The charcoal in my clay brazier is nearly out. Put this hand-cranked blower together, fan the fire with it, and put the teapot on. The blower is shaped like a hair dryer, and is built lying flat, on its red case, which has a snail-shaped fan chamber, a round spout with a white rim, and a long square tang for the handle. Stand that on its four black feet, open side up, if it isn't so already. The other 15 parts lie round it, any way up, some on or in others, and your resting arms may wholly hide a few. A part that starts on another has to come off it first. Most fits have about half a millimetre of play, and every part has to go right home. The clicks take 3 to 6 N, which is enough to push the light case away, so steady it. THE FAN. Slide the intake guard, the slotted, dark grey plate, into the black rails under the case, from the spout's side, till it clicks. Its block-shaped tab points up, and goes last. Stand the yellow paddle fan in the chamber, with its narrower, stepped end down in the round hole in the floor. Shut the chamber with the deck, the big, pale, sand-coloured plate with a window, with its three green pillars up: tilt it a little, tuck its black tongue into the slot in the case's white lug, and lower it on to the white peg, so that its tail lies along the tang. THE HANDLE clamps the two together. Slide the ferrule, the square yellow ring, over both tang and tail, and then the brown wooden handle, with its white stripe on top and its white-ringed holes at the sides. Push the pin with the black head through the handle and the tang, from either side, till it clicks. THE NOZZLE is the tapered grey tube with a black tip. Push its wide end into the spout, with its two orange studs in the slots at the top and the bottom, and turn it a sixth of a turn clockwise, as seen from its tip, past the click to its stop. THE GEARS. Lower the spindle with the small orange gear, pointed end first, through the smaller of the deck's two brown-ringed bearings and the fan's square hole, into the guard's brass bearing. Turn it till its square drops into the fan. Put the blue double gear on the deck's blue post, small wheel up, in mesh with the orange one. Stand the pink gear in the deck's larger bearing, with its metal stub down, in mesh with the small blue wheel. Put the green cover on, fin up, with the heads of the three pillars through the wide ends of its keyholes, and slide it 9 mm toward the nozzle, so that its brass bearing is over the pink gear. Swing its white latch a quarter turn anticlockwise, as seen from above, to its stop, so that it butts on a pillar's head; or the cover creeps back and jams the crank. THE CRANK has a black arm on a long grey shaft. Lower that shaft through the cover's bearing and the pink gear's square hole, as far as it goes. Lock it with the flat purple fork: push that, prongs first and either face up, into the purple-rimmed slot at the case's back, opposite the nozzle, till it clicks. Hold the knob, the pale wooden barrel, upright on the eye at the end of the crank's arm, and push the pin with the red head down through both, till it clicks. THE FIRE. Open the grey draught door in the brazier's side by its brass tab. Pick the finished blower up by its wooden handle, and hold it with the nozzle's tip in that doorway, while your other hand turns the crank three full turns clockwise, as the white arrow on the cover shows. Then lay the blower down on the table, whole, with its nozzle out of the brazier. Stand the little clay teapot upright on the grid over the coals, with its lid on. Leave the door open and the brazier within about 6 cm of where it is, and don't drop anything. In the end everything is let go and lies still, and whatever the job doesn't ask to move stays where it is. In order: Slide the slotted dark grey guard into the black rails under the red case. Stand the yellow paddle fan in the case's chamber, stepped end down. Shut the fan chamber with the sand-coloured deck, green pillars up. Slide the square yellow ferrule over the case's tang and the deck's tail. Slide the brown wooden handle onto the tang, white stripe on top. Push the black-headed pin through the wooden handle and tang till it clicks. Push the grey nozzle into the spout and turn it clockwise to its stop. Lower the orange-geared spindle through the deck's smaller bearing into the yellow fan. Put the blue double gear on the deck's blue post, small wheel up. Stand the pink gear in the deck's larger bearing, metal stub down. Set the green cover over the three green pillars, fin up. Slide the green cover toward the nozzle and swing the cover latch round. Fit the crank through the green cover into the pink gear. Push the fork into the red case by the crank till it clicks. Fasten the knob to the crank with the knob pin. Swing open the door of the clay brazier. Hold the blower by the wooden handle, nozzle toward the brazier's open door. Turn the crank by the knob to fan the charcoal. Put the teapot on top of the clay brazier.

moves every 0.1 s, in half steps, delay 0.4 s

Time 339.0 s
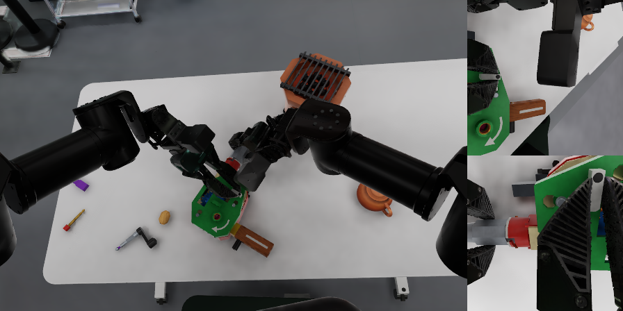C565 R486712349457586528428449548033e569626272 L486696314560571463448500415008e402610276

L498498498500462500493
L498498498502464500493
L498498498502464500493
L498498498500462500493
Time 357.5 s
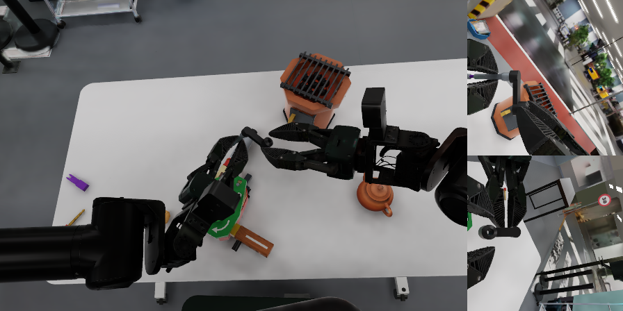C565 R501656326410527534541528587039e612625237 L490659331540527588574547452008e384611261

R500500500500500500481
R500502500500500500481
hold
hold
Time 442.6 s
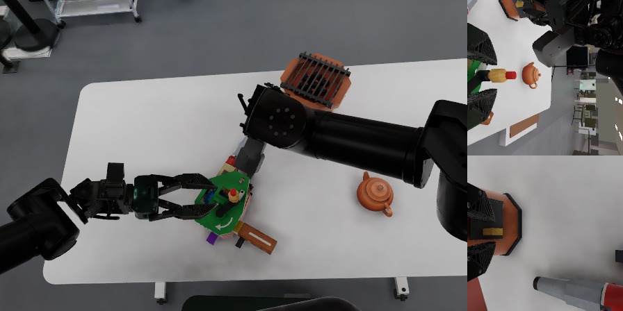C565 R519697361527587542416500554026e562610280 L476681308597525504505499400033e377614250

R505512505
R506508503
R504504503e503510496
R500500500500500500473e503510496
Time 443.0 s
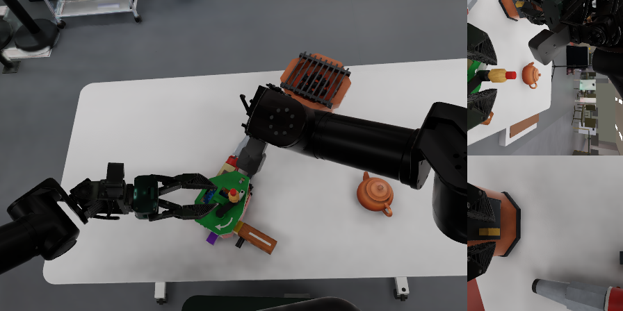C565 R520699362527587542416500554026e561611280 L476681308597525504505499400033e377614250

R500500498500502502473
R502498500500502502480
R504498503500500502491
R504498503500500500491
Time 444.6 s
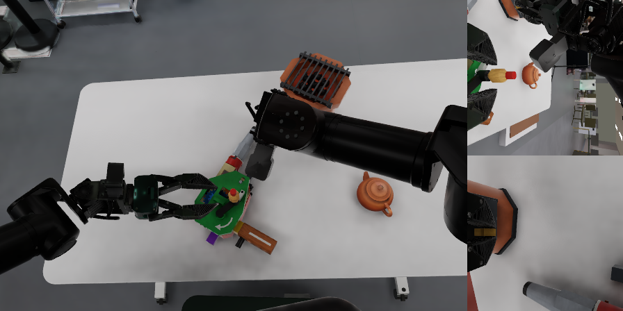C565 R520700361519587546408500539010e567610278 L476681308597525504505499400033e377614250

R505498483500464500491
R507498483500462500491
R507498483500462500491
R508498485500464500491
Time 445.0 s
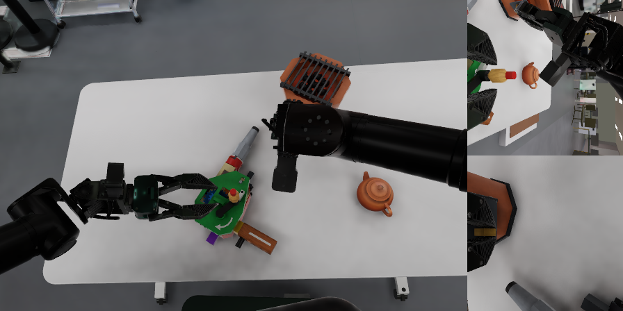C565 R520700357506587549401500513010e577606277 L476681308597525504505499400033e377614250

R508498485500464500491
R510498485502464500491
R511498483502464500491
R512498486500464500491
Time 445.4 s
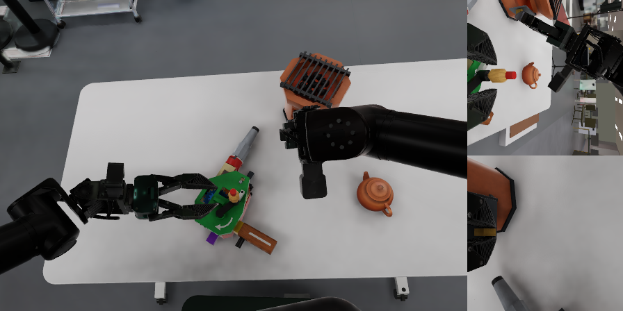C565 R521700354493587549401500486010e583602275 L476681308597525504505499400033e377614250

R512498486498462500491
R514498488500464500491
R516498488500464500491
R516498488500464500491
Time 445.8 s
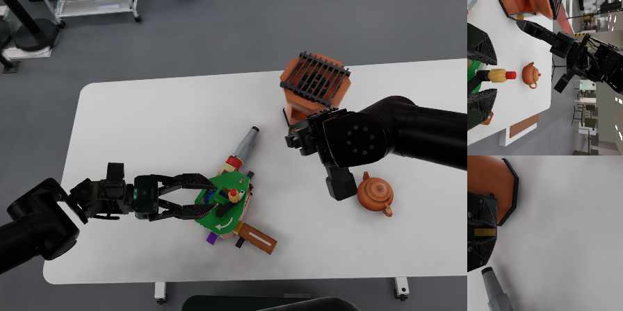C565 R523700351479586546408499460010e588598273 L476681308597525504505499400033e377614250

R516498490500464498491
R516498490500464500491
R517498493500464500491
R519498493500466500491
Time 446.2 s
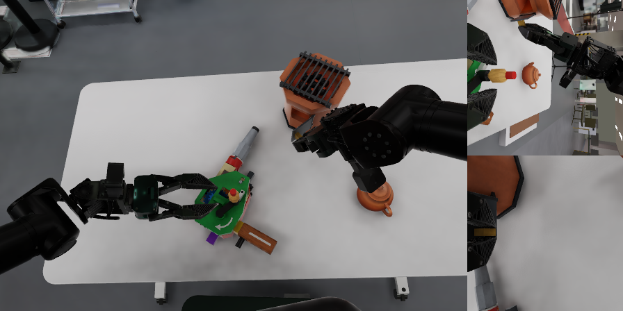C565 R525700348468586539423500436010e591594272 L476681308597525504505499400033e377614250

R519498495498466500491
R512498498498480500491
R510498500500482500491
R510498500502474500491
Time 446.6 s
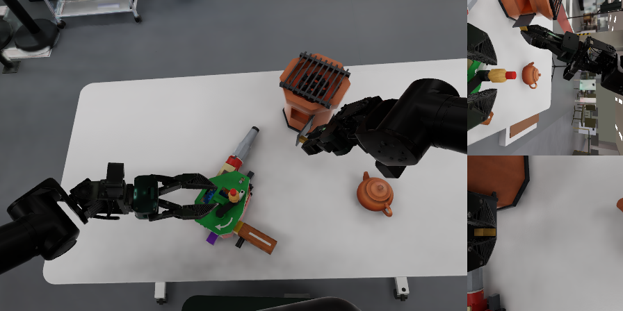C565 R528700346460586530440500420010e592592271 L476681308597525504505499400033e377614250

R510498502500478500491
R510500502500478500491
R512498500500472500491
R510498500500478500491
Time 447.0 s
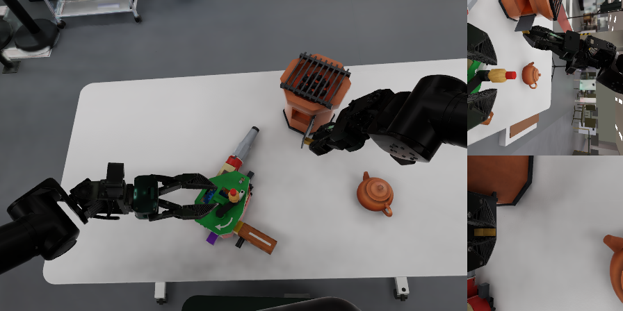C565 R531700345454587521458500409010e591592271 L476681308597525504505499400033e377614250

R504500501500490500491
R496500501
R496498501
R496498501
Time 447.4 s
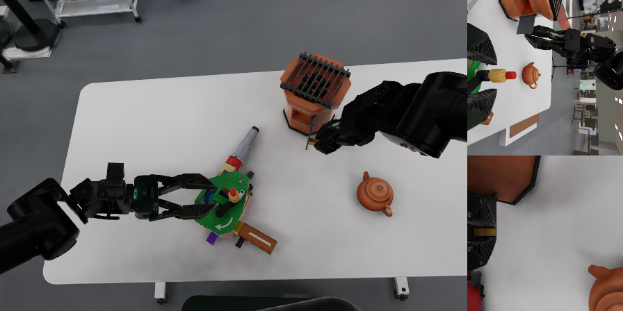C565 R533700345452587514472500404010e591592272 L476681308597525504505499400033e377614250

R496498501
R496498501
hold
hold
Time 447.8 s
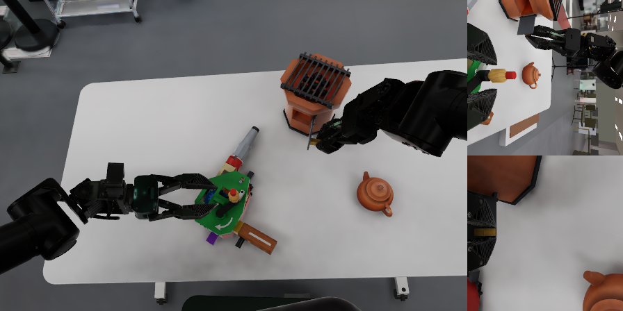C565 R533700345452587512475499403010e590593272 L476681308597525504505499400033e377614250

hold
R500500500500500500514
R500500498498500500507
R509488497498500500505
R519476497
R529458496
R535448493
R525464496
R514488498
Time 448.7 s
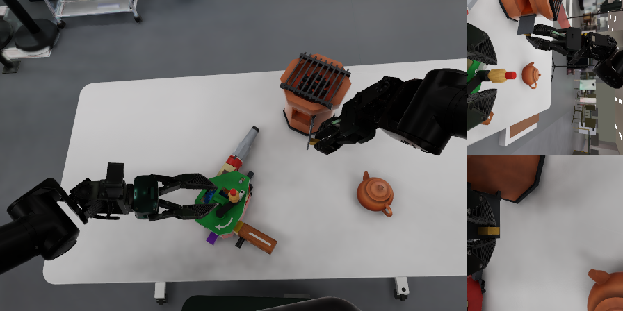C565 R533697345451586511475499403016e591591272 L476681308597525504505499400033e377614250

R509506495
R511506496
R510506498
R510506498
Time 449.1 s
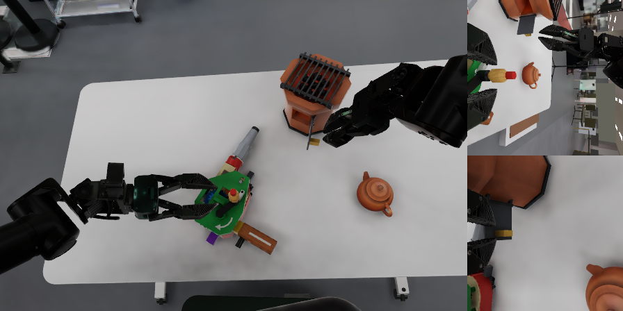C565 R536690345451586512475499403016e594586270 L476681308597525504505499400033e377614250

R506504499
R504502499
hold
hold
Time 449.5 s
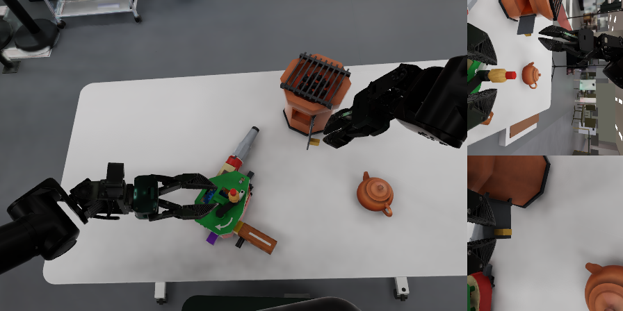C565 R537690344451587511475499403016e594586270 L476681308597525504505499400033e377614250

hold
hold
R505476495497502504500 L484484502500498500500
R509452491495506505500 L467468503500496502500
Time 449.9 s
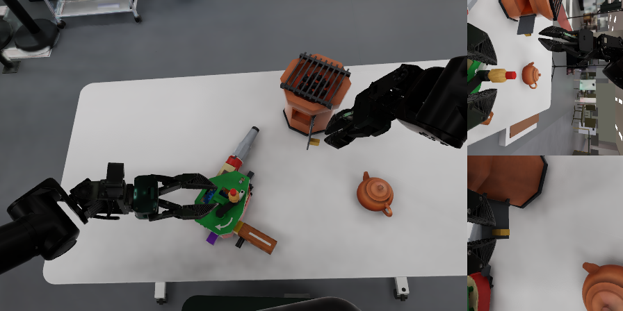C565 R538691344452587511475499403016e595586269 L476681308597525504505499400033e376613249

R505450493490512513500 L448478520499492506500
R495460491485514520500 L442494534498490510500
R497476493488512514500 L453504529497490508500
R497478493488514514534 L451506531497490508500
R490472486483516518534 L444512534496490510500
R495476491486514514527 L448510534498490510500
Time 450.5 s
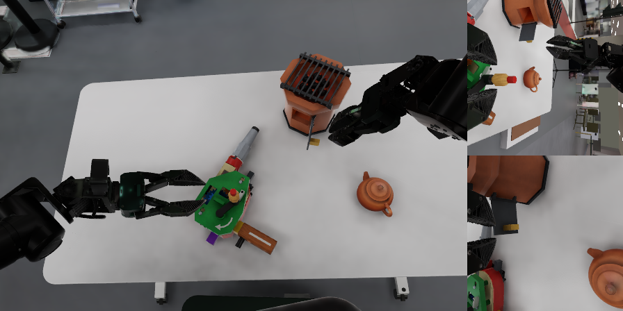C565 R538683341445583508469488406016e597584267 L468678311595529509509499400033e374610245

R494482487486514514511 L448510533496488510500
R489482482483516516500 L442510536496488510500
R491488482486514512500 L448508533497490508500
R487488478483514516500 L475504518499494504500
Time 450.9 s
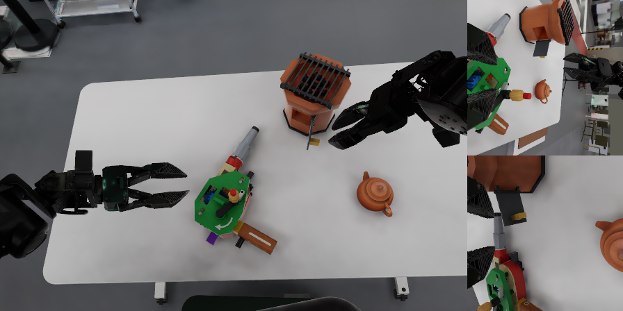C565 R538679339438578505461475411046e599584265 L458679317593535515516497401033e372608244

R484488471479520519500 L495500505
R485490465475522518500
R483490465475522518500
R483492467475522518500
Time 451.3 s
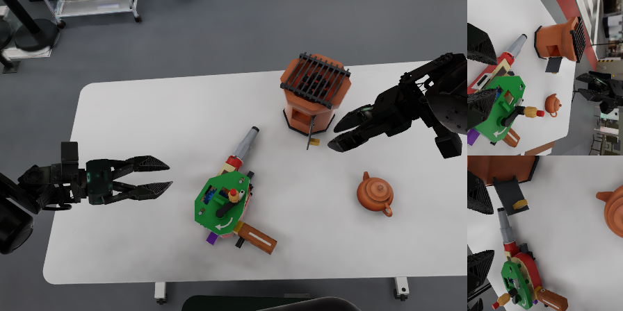C565 R536676335431572504455461419048e602585263 L450681322590540519523496403033e372607243

R485494467475520518500
R485496467473520516500
R485496467473522516500
R485496465473522516500
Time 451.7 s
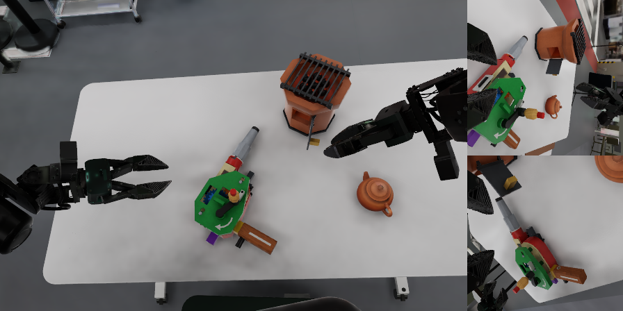C565 R533674328422563504450441437048e605586260 L449681322590540520523496403033e371607242

R485498463471520516500
R483498465471520516500
R485498465472520514500
R487500464472520514500
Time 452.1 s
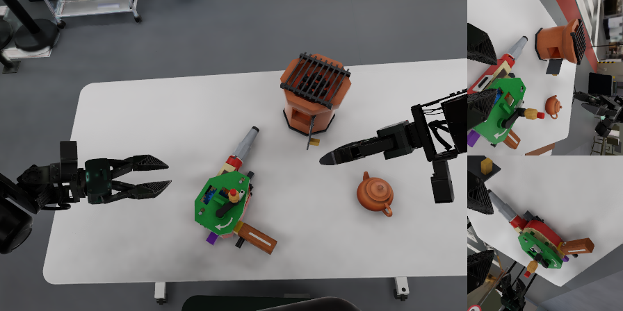C565 R530673321416554505450425458048e608589257 L449681322590540520523497403033e371607242

R485500463472520514500
R486504461470520514500
R486504461470520514500
R488504460470518514500
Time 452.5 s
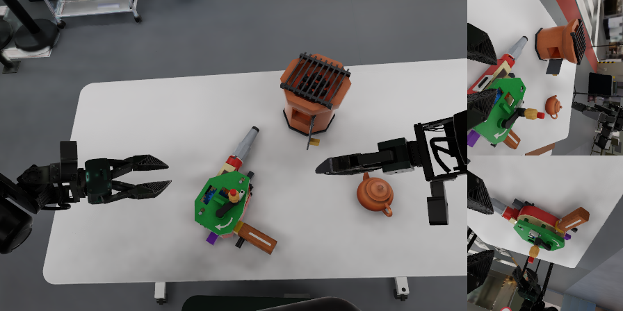C565 R527672315411545508454413481048e612591253 L449681322590540520523497403033e371607242

R486504459470518514500
R486506461468518513500
R486508461468520513500
R488510462468520513500
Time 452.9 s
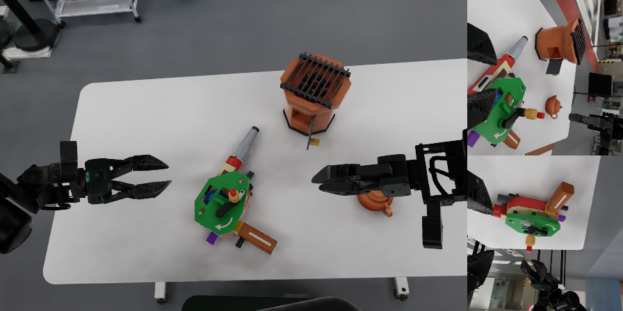C565 R524672307408538512462408507048e615594248 L449681322590540520523497403033e371607242

R486512459470518514500
R486514461470518514500
R486514461468518513500
R487518464468518513500
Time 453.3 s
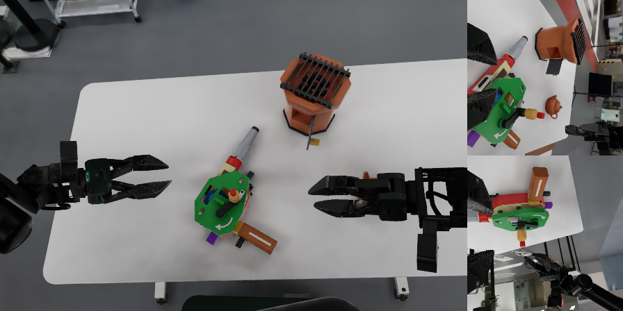C565 R521673300407532517474409533048e618597243 L449681322590540520523497403033e371607242

R487520464468518513500
R487524464468516513500
R487526464468516513500
R488530470468518513500
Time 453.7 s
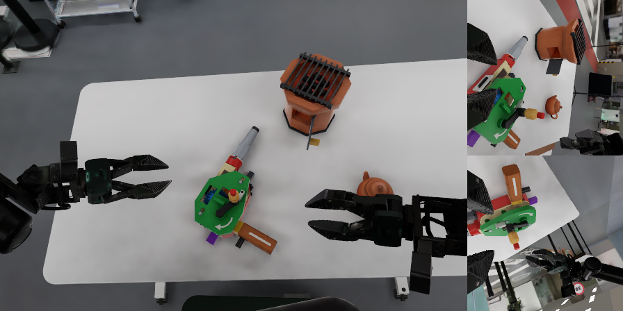C565 R518675294406527523489417554048e620600239 L449681322590540520523497403033e371607242

R488532470468518513500
R490536472468518513500
R490538476467516515500
R491542478467516515500
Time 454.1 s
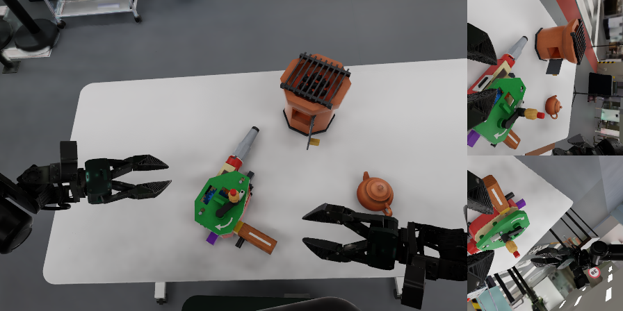C565 R516679288407524529505431572048e620603237 L449681322590540520523497403033e371607242

R493544483470518514500
R495546483470518514500
R494546485469518515500
R494544487472516514500
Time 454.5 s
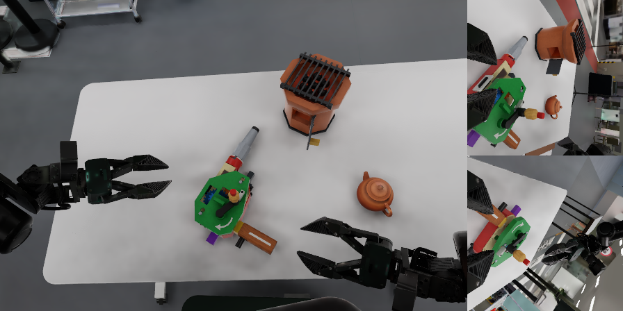C565 R514686284409521536522450584048e618608238 L449681322590540520523497403033e371607242

R494538487476512510500
R493530491480510509500
R497518495489506504500
R495514495491506505500
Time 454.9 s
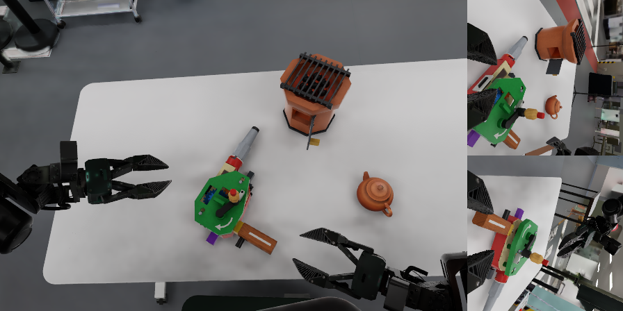C565 R514694282412520544537471588048e615615240 L449681322590540520523497403033e371607242

R496514499489508504500
R492516497489506506500
R492514499491506507500
R492516499489506504500
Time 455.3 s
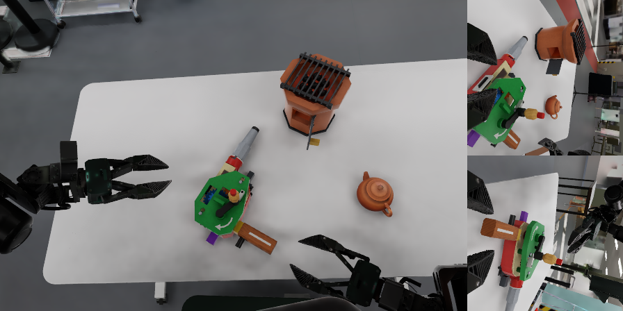C565 R513698281414520546543481588048e613619240 L449681322590540520523497403033e371607242

R494512501491506505500
R494504499
R496502499
hold
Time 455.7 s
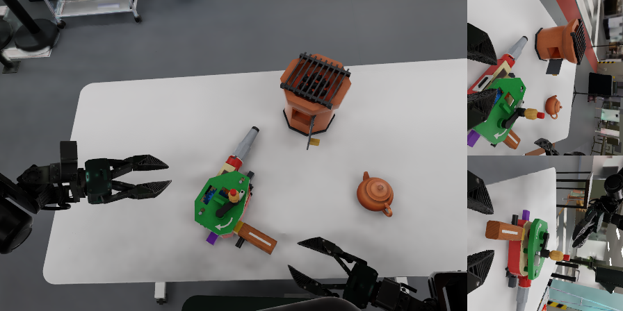C565 R512701280415521549548490587048e612622241 L449681322590540520523497403033e371607242

hold
hold
hold
hold
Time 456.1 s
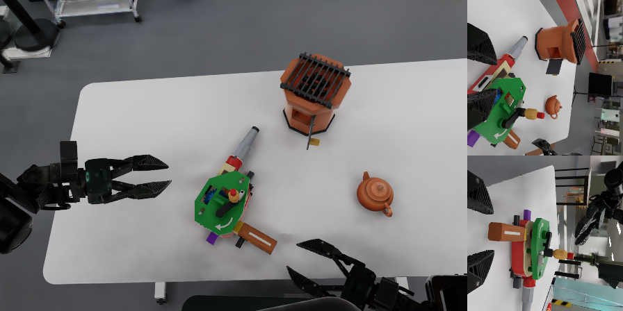C565 R512702280416521550550493587048e611624241 L449681322590540520523497403033e371607242

hold
R493506503498502502500
R489510506496504501500 L500502500
R485510504494502501500
R487510504494502501500
R488508502495502503500
R488508502495502503500 L498502500498502502500
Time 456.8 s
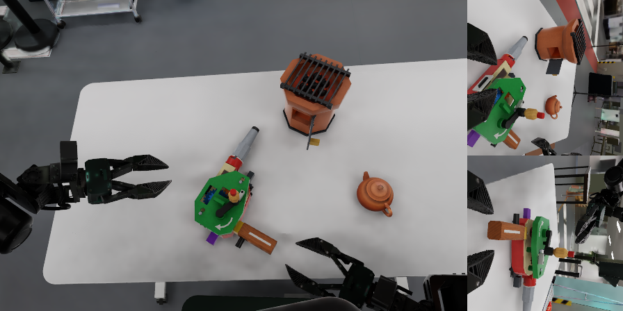C565 R510703281416521551551495586048e610625241 L449681322590540520523497403033e371607242

R489510504495502503500
R492504501
R496502497
hold
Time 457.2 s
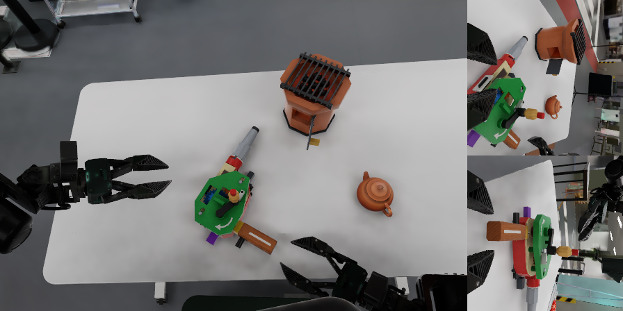C565 R508705282417521552553499585048e608627242 L449681322590540519523496403033e371607243

hold
R478506513
R458510526
R447510530
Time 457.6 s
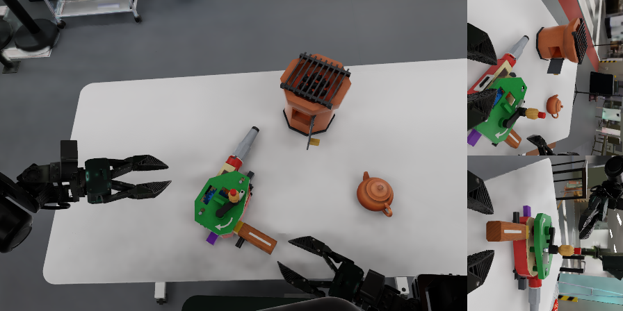C565 R507705283417521552554500584048e606629243 L449681322589540519522496403033e372607243

R456510524
R467510517
R474508514
R478508513
R480506511
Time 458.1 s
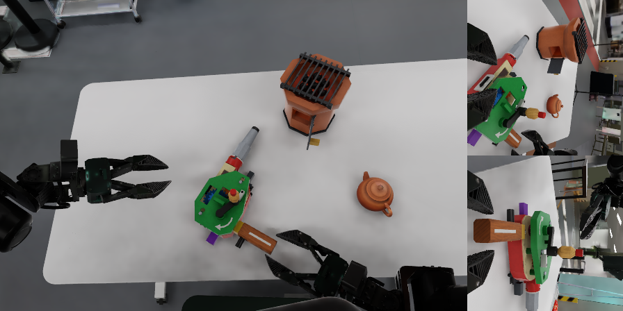C565 R499707288417521552554500584048e602631246 L449681322589540519522496403033e372607243

R484504510
R487504508
R491504505
R491504503
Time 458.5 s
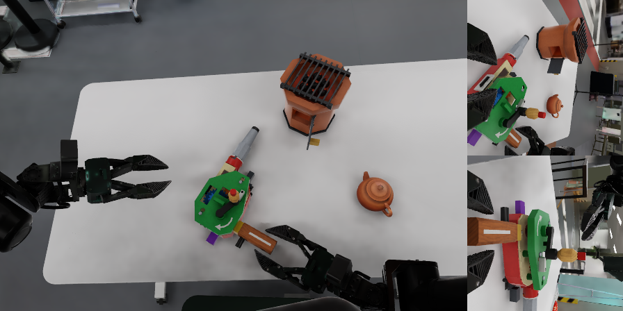C565 R494709291417521552554500584048e598633249 L449681322589541519522496403033e372607243

R489504504
R487504506
R493502505
hold
